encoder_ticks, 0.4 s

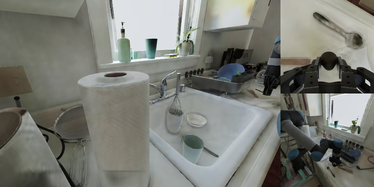R joints -249 -86 116 -120 -92 85, 287 -391 258, -4 0 -100, -44 90 1, 28. Camera 210 612 521, 76 -53 -38, -58 -82 -2
-781,1073,3365,686,1001,3019,28

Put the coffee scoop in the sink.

-766,1031,3403,688,995,3019,0
